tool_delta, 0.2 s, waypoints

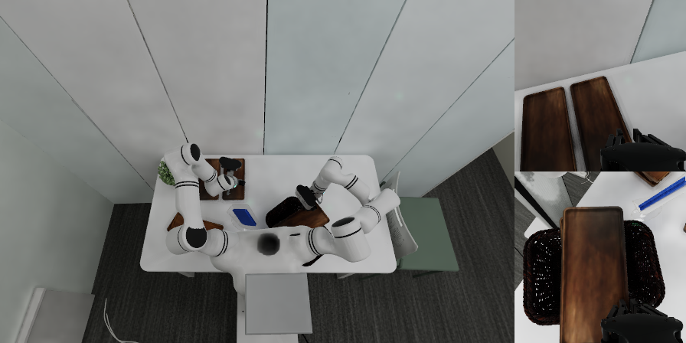R 199 1162 418, -19 98 -12, -53 0 85, 6. L -113 1200 573, 13 88 46, 96 1 -28, 16. Camera 1305, -1 89 46, 100 2 0

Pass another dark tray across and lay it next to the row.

R495510492500500500494 L509520490497499505501
